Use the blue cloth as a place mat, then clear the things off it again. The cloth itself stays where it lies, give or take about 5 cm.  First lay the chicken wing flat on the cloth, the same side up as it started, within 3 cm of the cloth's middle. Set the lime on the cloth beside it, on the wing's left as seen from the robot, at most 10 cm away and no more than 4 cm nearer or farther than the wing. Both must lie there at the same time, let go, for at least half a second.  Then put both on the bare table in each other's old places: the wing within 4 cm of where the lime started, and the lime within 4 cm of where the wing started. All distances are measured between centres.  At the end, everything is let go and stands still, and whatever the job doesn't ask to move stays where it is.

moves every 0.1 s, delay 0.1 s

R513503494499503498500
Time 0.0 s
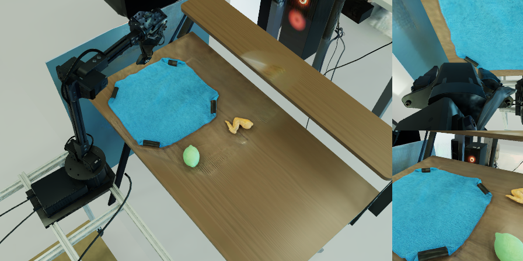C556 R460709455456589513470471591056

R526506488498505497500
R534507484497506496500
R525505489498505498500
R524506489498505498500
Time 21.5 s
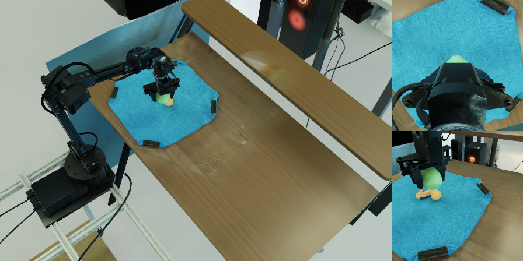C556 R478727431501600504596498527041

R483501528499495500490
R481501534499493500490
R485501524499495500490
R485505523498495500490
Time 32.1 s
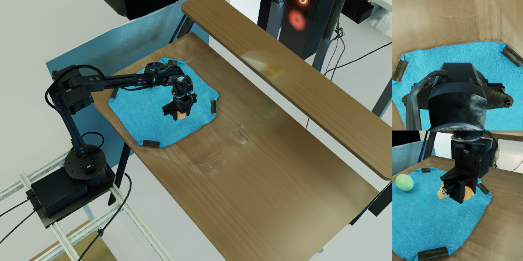C556 R491730416502600502589497546029

R512499463
R512500463
R512501464
R511507465
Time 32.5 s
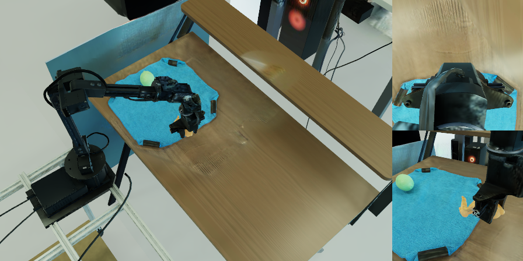C556 R496730401502600501589497546029

R511511467
R510513471
R507508482
R504512491
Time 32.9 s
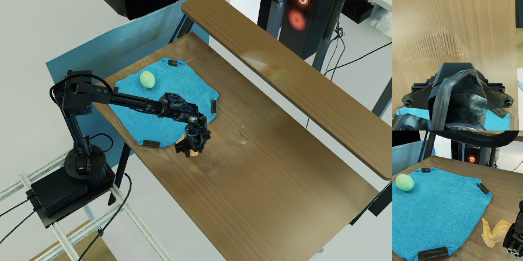C556 R499734389500600501589500545029

R503515495
R502516497
R501514497
R500511498
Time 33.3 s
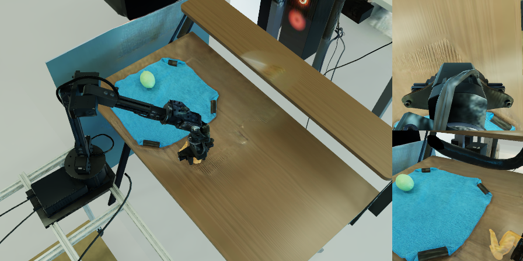C556 R502738387502600501589498545029

R500508498
R501508499
R501508499
R500508499
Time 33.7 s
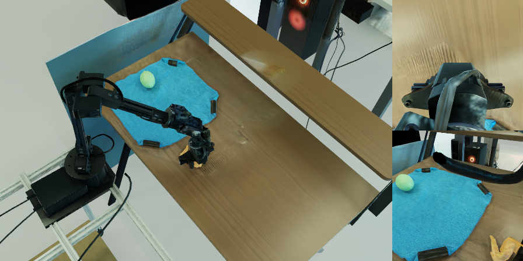C556 R502742386502600501589498545029

R500506499
R500504500
hold
hold
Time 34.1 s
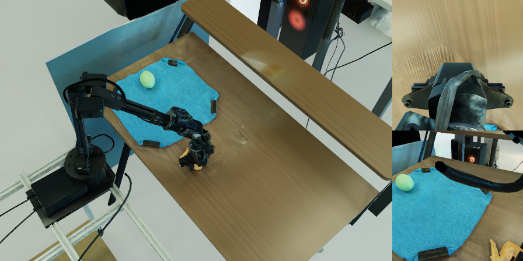C556 R502744385501600501589498545029

hold
hold
R500500501500500500528
R500500500500500500528
R500500500500500500520
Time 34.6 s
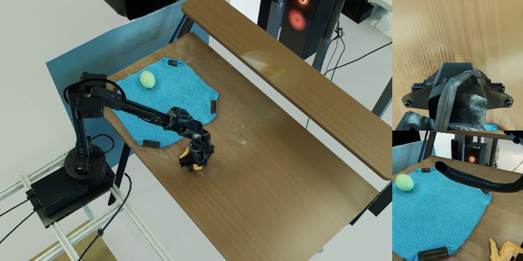C556 R502744386501600501589498545035

hold
hold
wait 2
R500478500
R500456500
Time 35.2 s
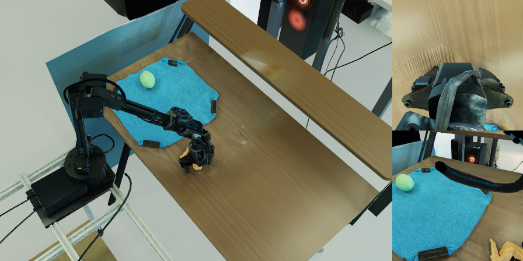C556 R501744386500600501589499545055

R492453514
R488456527
R484473535
R484485538
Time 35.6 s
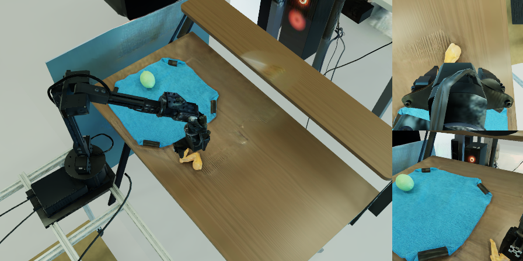C556 R498729391499600501591500542055

R482491536
R481494536
R480496536
R480497536
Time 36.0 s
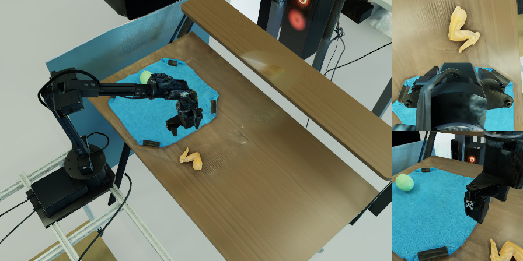C556 R493726405502600503591497542055

R480498535
R479498536
R479498535
R479498535
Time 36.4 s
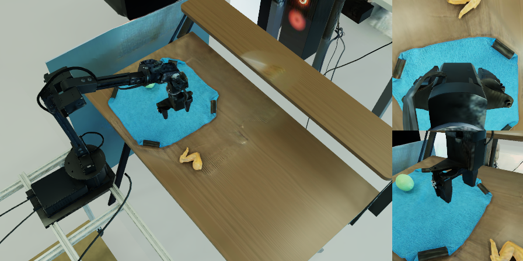C556 R487726418502600504591497541055

R479498536
R479498535
R480499534
R480500535
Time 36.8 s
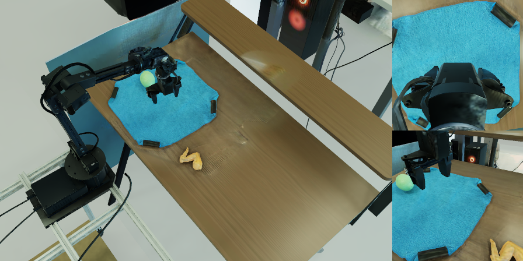C556 R479725431501600504591497541055

R480500534
R480501533498498500500
R480502533
R481502530498497500500
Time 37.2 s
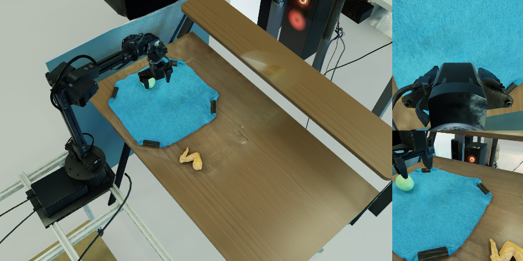C556 R473726443500600505591498541055

R486501520498497500500
R489504515
R491507513
R491507513
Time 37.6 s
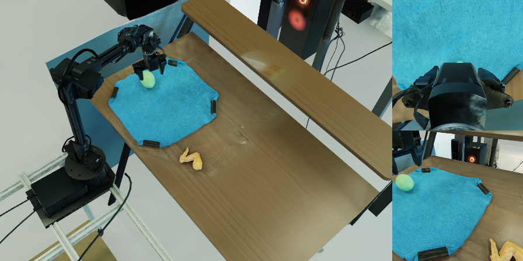C556 R468727452499600504591499542055

R493506511
R494504510
R495503509
R496502508
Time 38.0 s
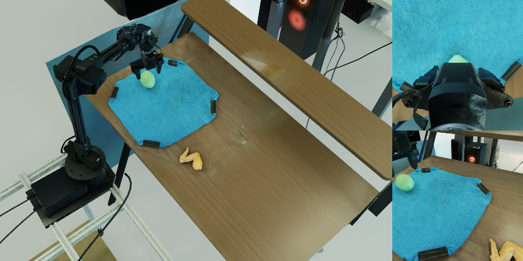C556 R466730455498600502591501542055

R496502508
R496503508
R496502507
R497500505
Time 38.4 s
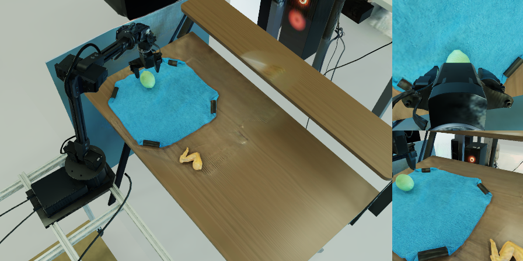C556 R465731457498600502591501542055

R498499503
R499499502
R500499502
R499498502
R499498502
R499499502
R499499502
R499499502
R499499502
R499499502
R499499502
R499499502
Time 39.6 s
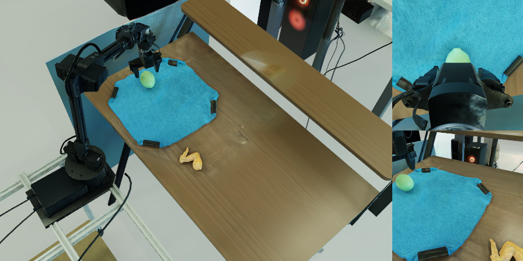C556 R464731458498600502591501542055

R499499502
hold
hold
hold
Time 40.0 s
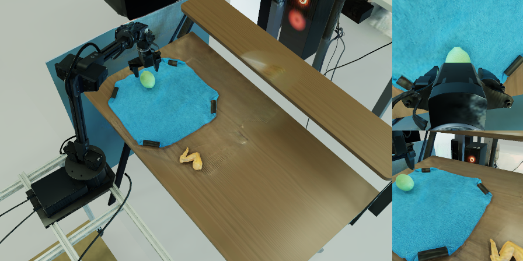C556 R464731459499600502590500543055

hold
R500509499
R501516498
R500518497
R500516496
R499513496
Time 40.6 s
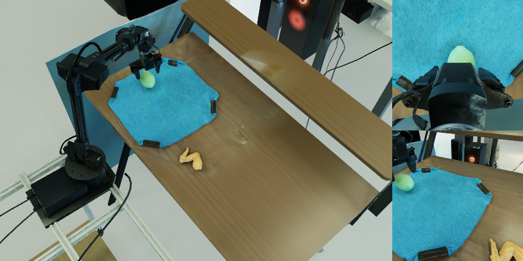C556 R465735460501600504590498543055

R500511496
R500510497
R500509497
R501509496
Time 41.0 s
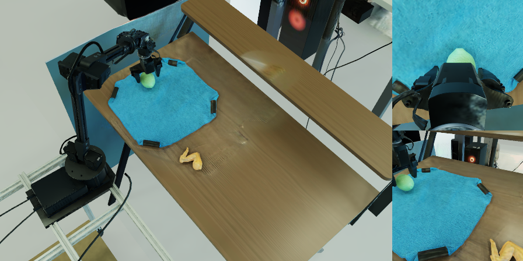C556 R464739460501600504590498543055

R501509496
R501506496
R501503497
R501502497
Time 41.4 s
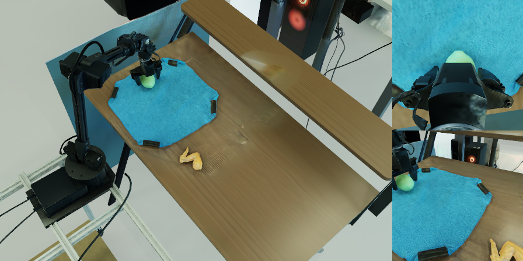C556 R464741459501600504590498543055

R501501498
R501501498
R501502497
R501501497
R501501498
R501501498
R501501497
R501501497
R501501497
R501501497
R501501497
R501501497499500501473
R501501497499500501473
R501501498500501501484
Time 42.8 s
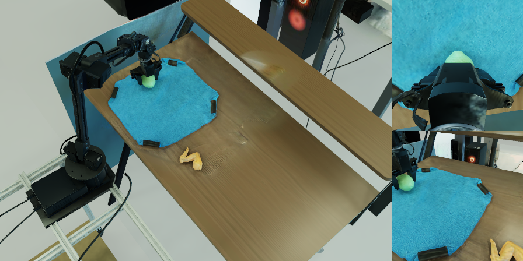C556 R464741459500600504590498543043

R500501498500501501488
R500501498500500500488
R501501499500500500488
hold
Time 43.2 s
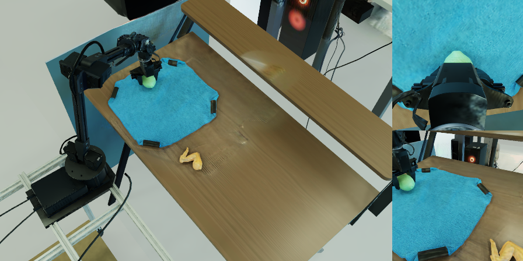C556 R464742459500600504590498543041

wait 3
R502478498
R503456497
R514462490
R527472486
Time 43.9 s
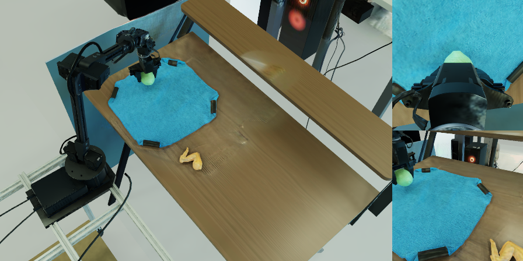C556 R464737458499600500590501544041

R531482481
R533488480
R533492479
R533494478
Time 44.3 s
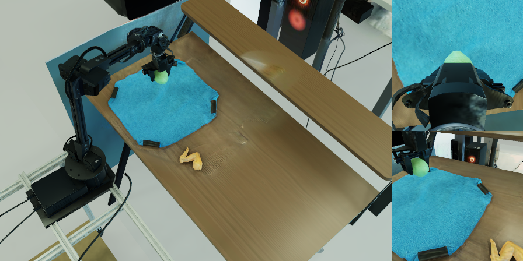C556 R476729452500600502589499545041

R534495478
R534497478
R534498478499503501490
R533500478499503501490
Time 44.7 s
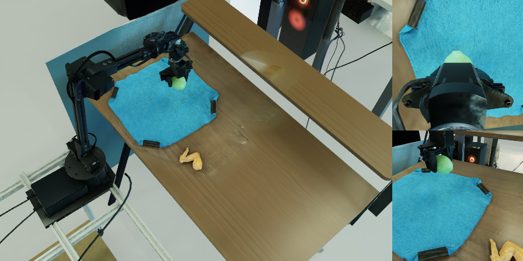C556 R489727444502600504589497545041

R533500478
R533500477
R533500477
R533500477
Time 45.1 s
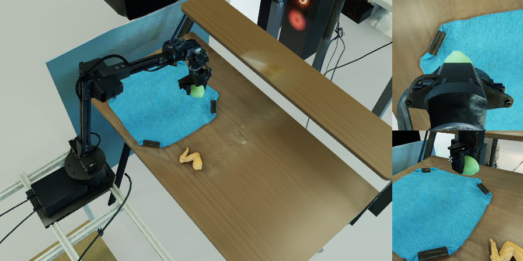C556 R503726436503600503589496545041

R532500478
R532502477
R532503477
R532504477
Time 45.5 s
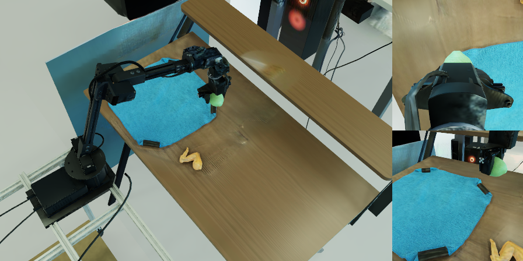C556 R516726429503600502590496544041

R531510478
R528516480
R525516481
R514511487
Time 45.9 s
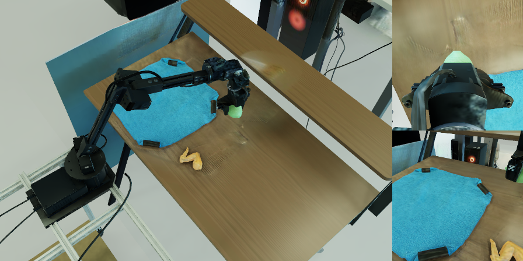C556 R528730421504600502590496544041

R507513493
R503516497
R502516498
R502513498
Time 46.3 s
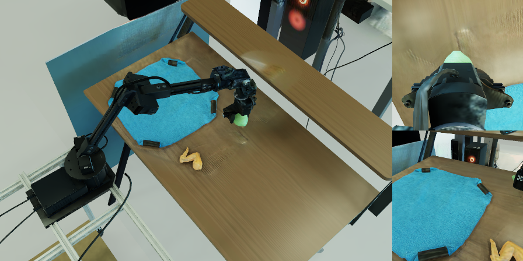C556 R531735419501600501590498543041

R502510498
R502509498
R502508498
R501508498
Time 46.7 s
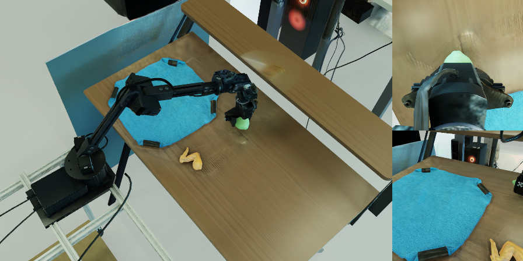C556 R533739419502600501590497543041

R501508498
R501507498
R501504498
hold
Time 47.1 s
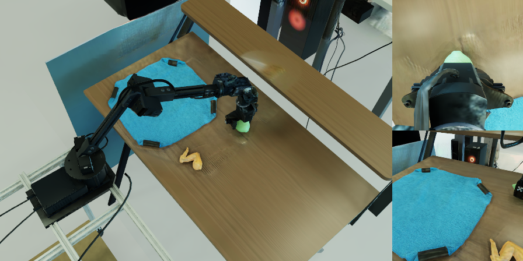C556 R533742418502600501590497543041

hold
hold
hold
R500500499500500500516
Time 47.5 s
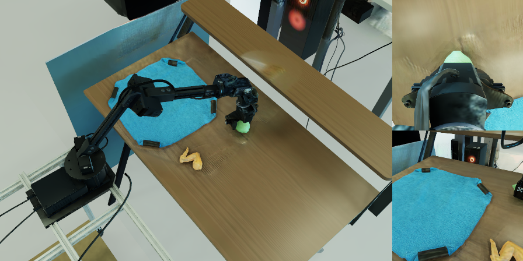C556 R533742418502600502590497543041

R500500500500500500516
R500500500500500501511
hold
hold
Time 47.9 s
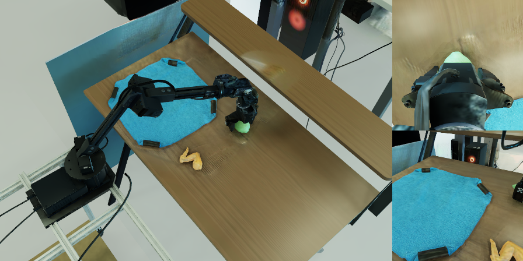C556 R533742418502600501590498543055

hold
hold
R499477500
R500454500
R487448501
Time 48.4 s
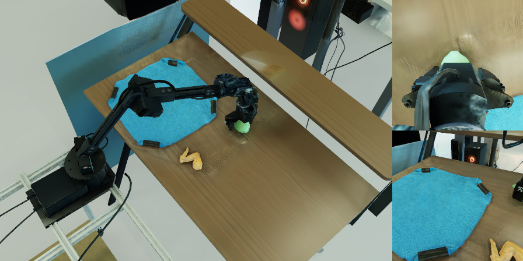C556 R532739418499600501590501543055

R474453502
R472465503
R477478503
R481487505
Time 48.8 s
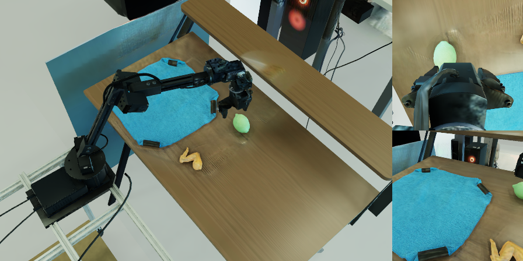C556 R527724416501600502591498542055

R485489506
R488490505
R490492505
R491493504
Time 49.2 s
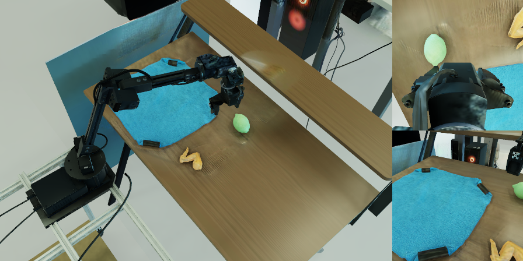C556 R521721417501600501590499543055

R491493504
R491493504
R491493504
R494495504
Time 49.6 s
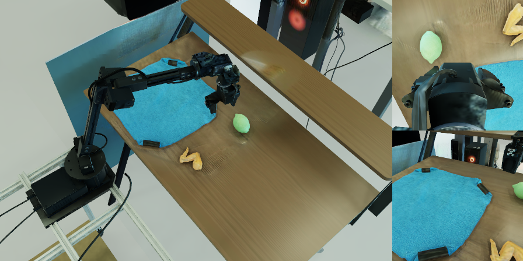C556 R518719417500600501590499543055

R497496504
R497498504
R497497504
R498497503
R498497503
R498498503
R498498503
R497498503
R498497503
R498497503
R498497503
R498497503
R498497503
R498497503
R498499503
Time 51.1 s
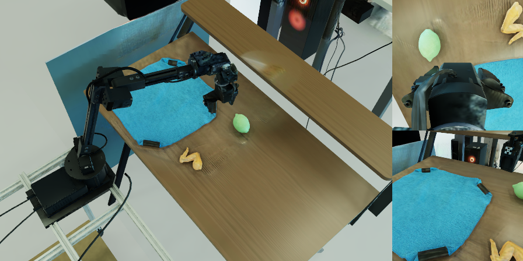C556 R517719417501600502590499543055

R499499502
hold
hold
hold
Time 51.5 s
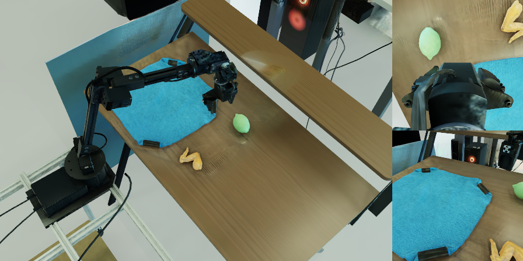C556 R517718418501600502590498543055

hold
hold
hold
hold
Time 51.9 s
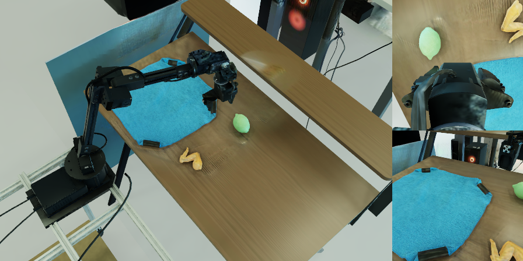C556 R517718418501600502590498543055

done
